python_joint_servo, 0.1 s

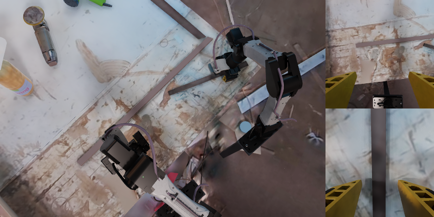R joints -20 107 64 -47 -19 -93, 319 -290 21, 11 31 -94, 96 -30 2, 61. L joints 11 76 97 -83 6 10, 274 269 318, 49 0 -87, 0 -100 0, 91. Camera 93 246 1276, 20 -17 -97, -64 -77 0
right.servo_j([-0.358, 1.874, 1.117, -0.815, -0.328, -1.627])
right.gripper.move(0.061)
left.servo_j([0.198, 1.319, 1.692, -1.443, 0.104, 0.180])
left.gripper.move(0.091)

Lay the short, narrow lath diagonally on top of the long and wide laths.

right.servo_j([-0.362, 1.901, 1.109, -0.799, -0.338, -1.627])
right.gripper.move(0.057)
left.gripper.move(0.092)
